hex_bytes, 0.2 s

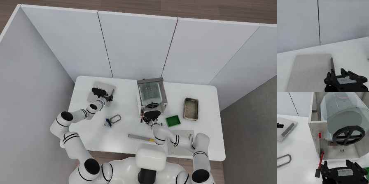R 104 1147 327, -9 83 55, 99 1 15, 61. L -196 1176 500, 17 77 62, 97 0 -26, 26. Camera 1269, 2 91 41, 100 -2 0

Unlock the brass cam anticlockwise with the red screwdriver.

6719047A57C378B85104C800800800800800800967
